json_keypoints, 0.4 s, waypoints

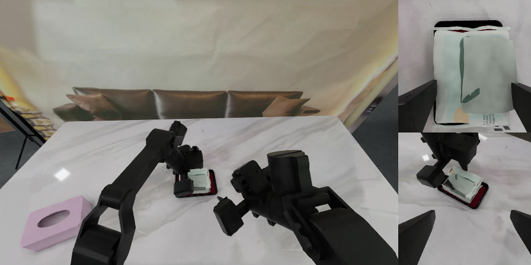R 358 -98 206, 59 41 -70, 57 -82 0, 85. L 482 22 60, 5 -37 -93, -100 -7 -2, 74. Camera 157 -10 617, 71 0 -70, -1 -100 -1
{"right": {"points": [287.5, -147.5, 289.8, 327.6, -54.9, 206.3, 388.0, -141.0, 206.0]}, "left": {"points": [476.1, 66.8, 171.4, 434.8, 18.9, 59.1, 528.7, 25.5, 61.2]}}

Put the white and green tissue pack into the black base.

{"right": {"points": [286.9, -147.4, 290.6, 326.4, -54.2, 207.2, 387.5, -140.8, 206.7]}, "left": {"points": [474.5, 66.3, 161.6, 435.1, 19.1, 49.3, 524.3, 25.4, 51.0]}}
